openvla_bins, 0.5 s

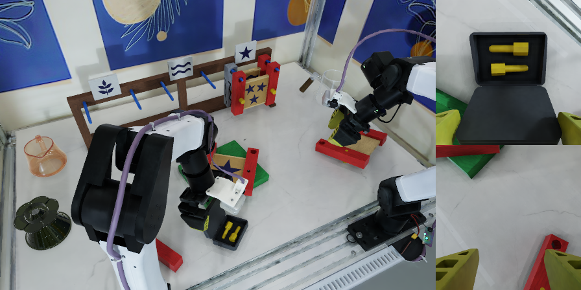R 305 -32 819, -54 50 67, 26 -66 71, 55. L -12 158 725, 25 80 55, -47 60 -65, 82. Camera 693, 0 -71 -70

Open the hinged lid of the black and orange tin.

128 128 128 128 128 128 151 128 129 128 126 128 127 255
